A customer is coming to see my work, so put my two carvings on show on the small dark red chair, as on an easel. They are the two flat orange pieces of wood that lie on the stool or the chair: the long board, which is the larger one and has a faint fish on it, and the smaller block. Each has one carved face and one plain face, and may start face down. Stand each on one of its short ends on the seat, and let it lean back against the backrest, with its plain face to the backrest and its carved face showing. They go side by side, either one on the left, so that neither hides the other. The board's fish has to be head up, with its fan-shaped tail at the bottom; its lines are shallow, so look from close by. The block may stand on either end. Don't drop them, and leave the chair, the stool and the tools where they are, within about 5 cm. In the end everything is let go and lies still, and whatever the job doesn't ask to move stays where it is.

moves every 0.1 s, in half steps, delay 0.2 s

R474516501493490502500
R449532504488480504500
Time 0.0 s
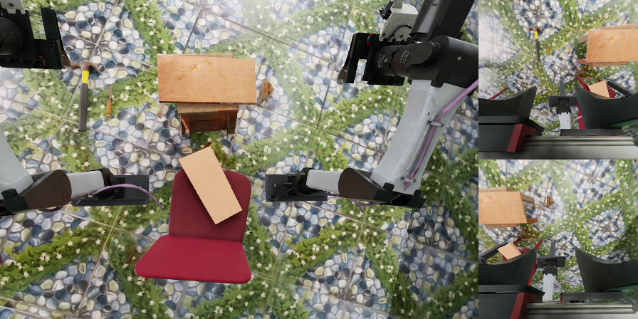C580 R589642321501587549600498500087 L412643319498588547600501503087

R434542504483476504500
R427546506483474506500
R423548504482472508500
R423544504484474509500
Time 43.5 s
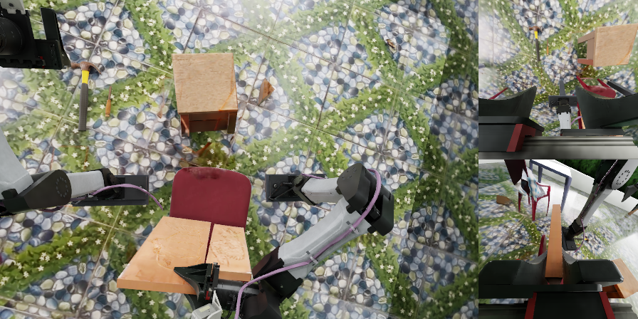C580 R480652199401507515512472595021 L412643319498588547600501503087

hold
hold
hold
R500498504
R500498504
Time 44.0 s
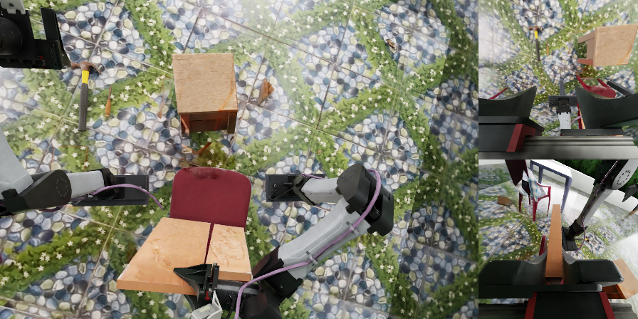C580 R480653199401507515512472595021 L412643319498588547600501503087

R500498504
hold
hold
hold
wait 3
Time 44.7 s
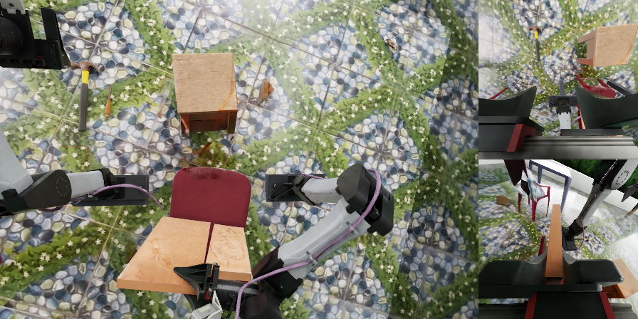C580 R480652199401506515513471595021 L412643319498588547600501503087

hold
R496510488502498501490
R491518479505498504490
R491526475507496503490
R497538480510496497490
R502540490510496495490
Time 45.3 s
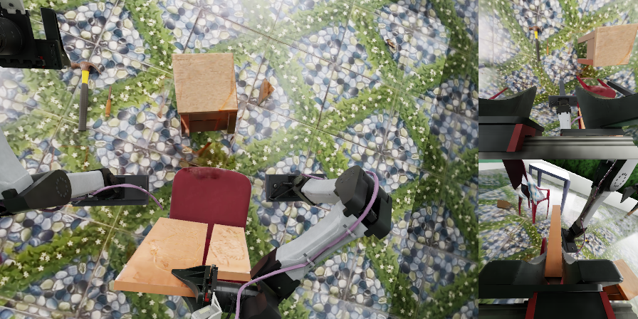C580 R479652197401503516514473595021 L412643319498588547600501503087

R501534496506498496490
R503526497
R501522492505498498490
R501520486507498498490
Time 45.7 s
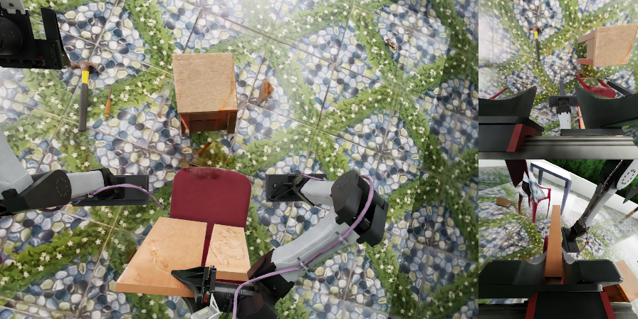C580 R479657196401503515513470594021 L412643319498588547600501503087

R501522481508498497490
R501520486508498497490
R502512490505498498490
R500510494
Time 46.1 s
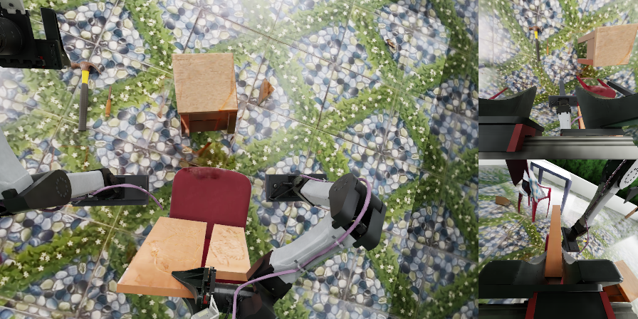C580 R479659194401503515513468594021 L412643319498588547600501503087

R500510496
R500510496
R500510496
R500510496
R500510496
R499508497
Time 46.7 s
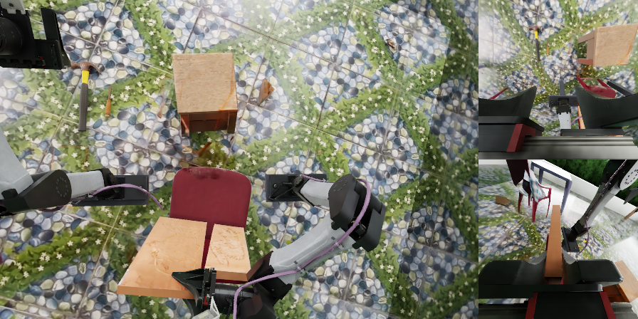C580 R479659194401503515513468594021 L412643319498588547600501503087

R498508499
R498508499
R498508499
R498508499
R498506499
R498506499
R497506501
R499506502
R499506502
R500506500
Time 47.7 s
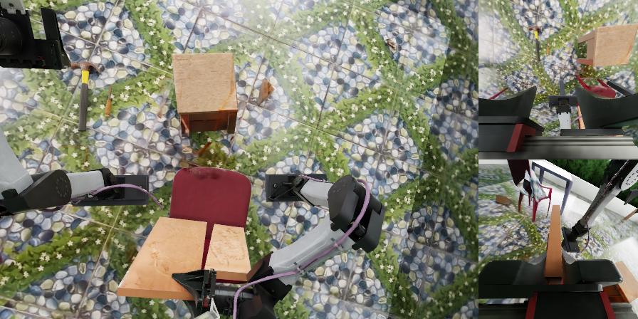C580 R479659193401503514512467594021 L412643319498588547600501503087

R500506500
R500506500
R500506500
R500504500
R501506498501500498514
R500506496501500498513
R500506496500500500531
R500494496497500503520
R501486498494500504512
R501484498494500504500
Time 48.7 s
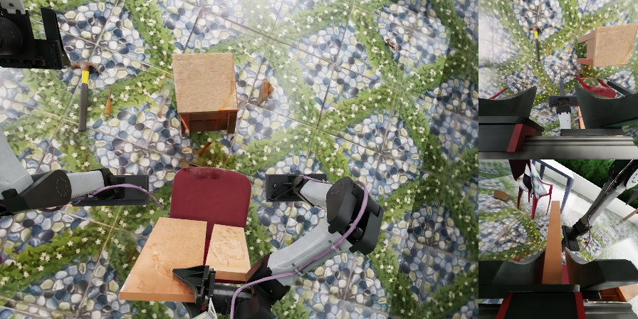C580 R479662193401505514511464593052 L412643319498588547600501503087

R512484496494500504500
R526484495494500504500
R544484492494500504500
R561482492494500504500
R576482498494500504500
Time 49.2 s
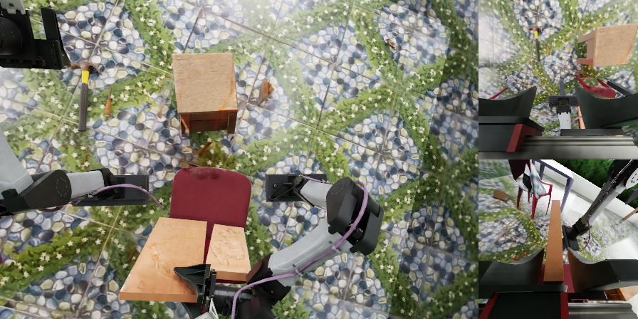C580 R481662192401505514511464593052 L412643319498588547600501503087

R581480502492502503500
R587482502492504503500
R591484504492504503500
R574480536482504502500
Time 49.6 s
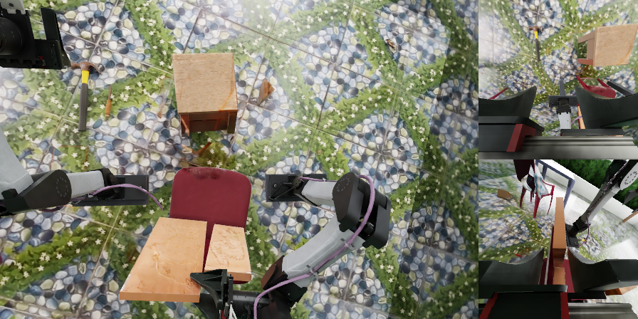C580 R492660189401504512510463592052 L412643319498588547600501503087

R554474571470506499500
R536468583459506501500
R524472559460504504500
R513488548465504501500
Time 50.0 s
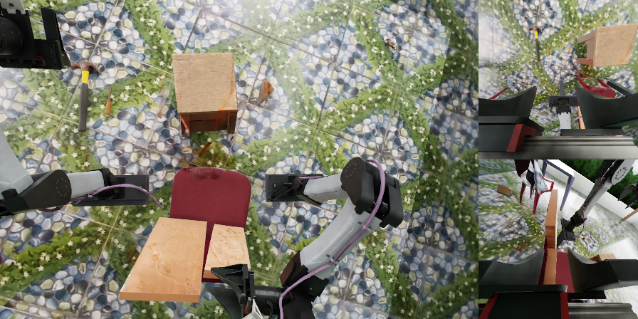C580 R503657196401507513509467594052 L412643319498588547600501503087

R509502542473502498500
R507502542475502497500
R508496535475500499500
R506498528477500499500
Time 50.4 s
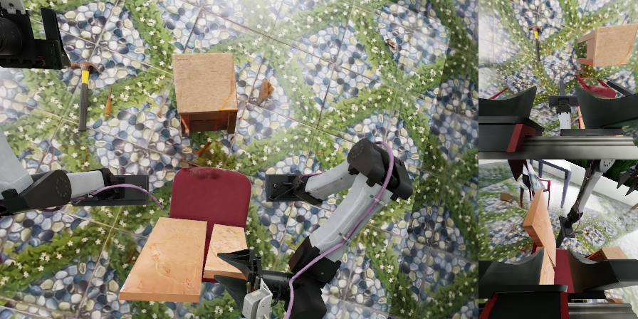C580 R505655203402510515512477597052 L412643319498588547600501503087

R506502522481498499500
R507506520484498498500
R506506522486498499500
R505504521486500499500
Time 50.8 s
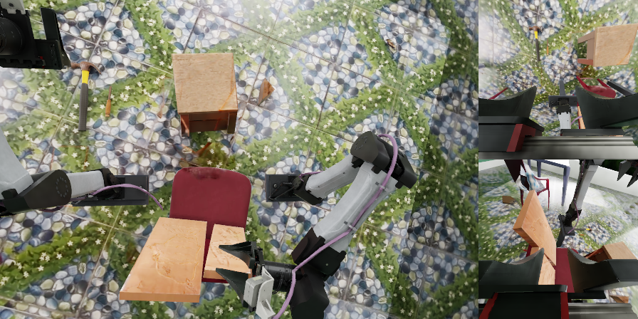C580 R505654207402512515513484598052 L412643319498588547600501503087

R505504521487500499500
R505504515489500500500
R505504510489498500500
R503506508492498499500
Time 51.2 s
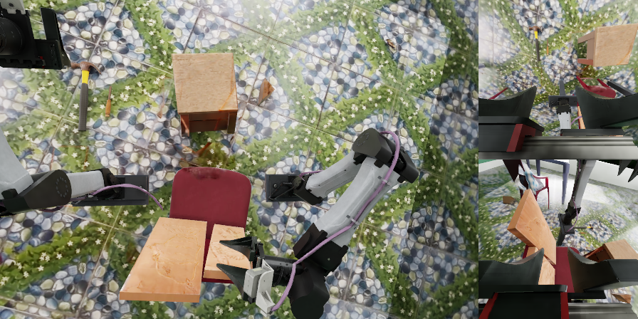C580 R506654210402513515514487598052 L412643319498588547600501503087

R504506506494498500500
R504506506494498500500
R504504506
R502502505
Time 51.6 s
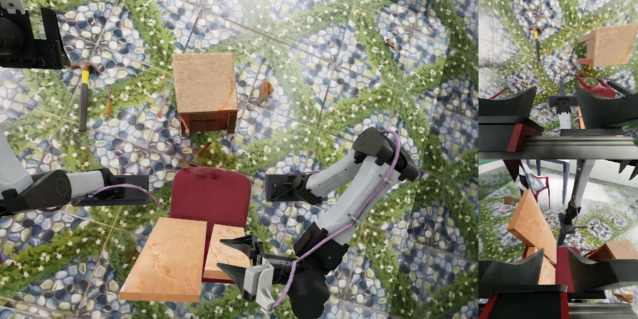C580 R506654210402514515513488598052 L412643319498588547600501503087

hold
R502504501
hold
hold
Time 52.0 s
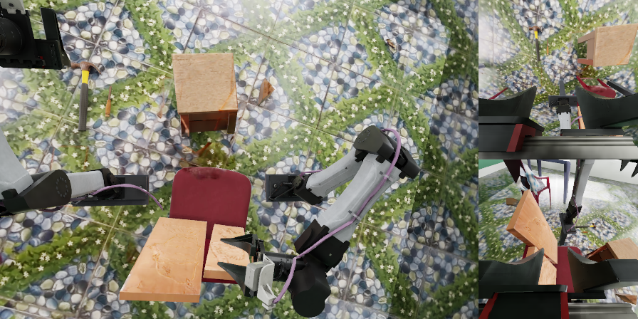C580 R506654211402514514513491599052 L412643319498588547600501503087

hold
hold
hold
hold
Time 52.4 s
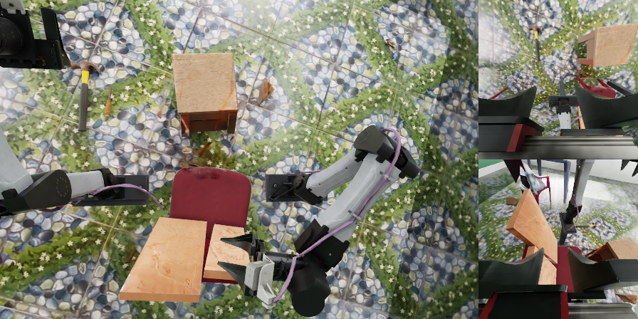C580 R506654211402514514513491599052 L412643319498588547600501503087

hold
hold
hold
hold
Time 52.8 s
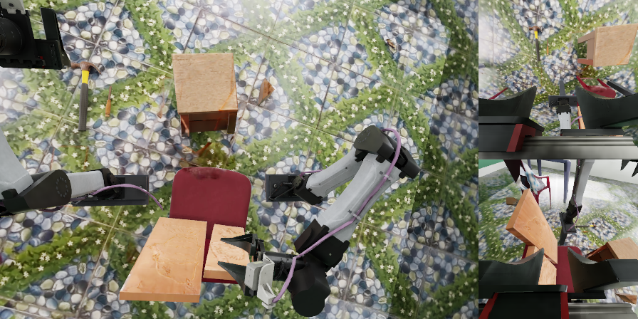C580 R506654211402514514513491599052 L412643319498588547600501503087

hold
hold
hold
hold
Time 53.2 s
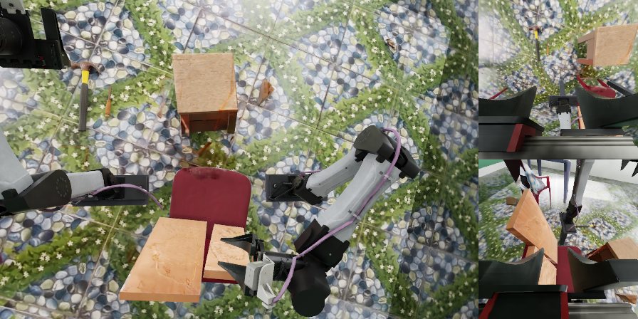C580 R506654211402514514513491599052 L412643319498588547600501503087

done
